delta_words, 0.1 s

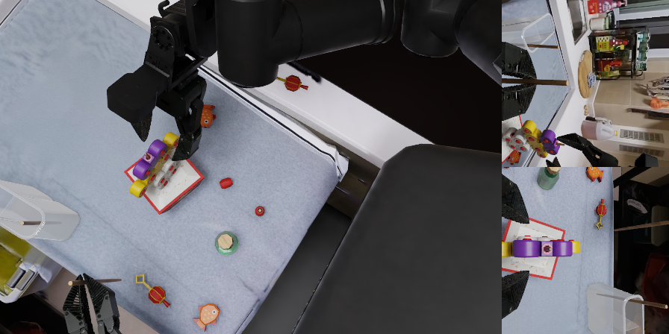R -154 721 199, -29 86 -42, -84 -1 55, 58. L -244 667 -20, -36 18 92, 93 1 37, 5. Camera 926, 0 97 22, 100 0 0

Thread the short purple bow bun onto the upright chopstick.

R right 4 up 14 away 7 close 1 L right 0 tipaway 0 close 5
